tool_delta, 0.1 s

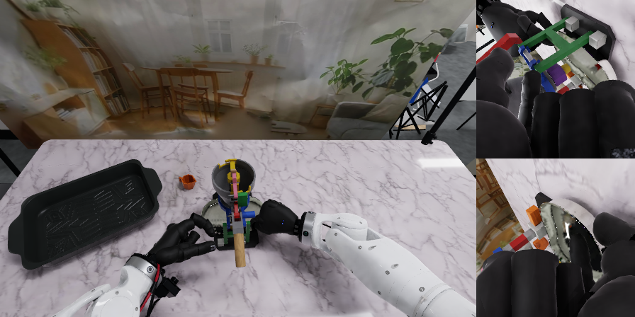R 79 678 378, -19 92 33, 86 32 -40, 18, tips -14 -134 184, 0 -163 191, -24 -135 99, -2 -129 88, 10 -129 84. L -57 570 272, 99 2 10, -10 36 93, 20, tips -12 142 196, 0 163 186, -23 135 90, -9 132 79, 7 126 76. Camera 705, 0 73 68, 100 -1 0

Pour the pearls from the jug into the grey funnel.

R501500468500500500503t500500500i500500500r500500500 L500500500500500500503t500500500i500500500
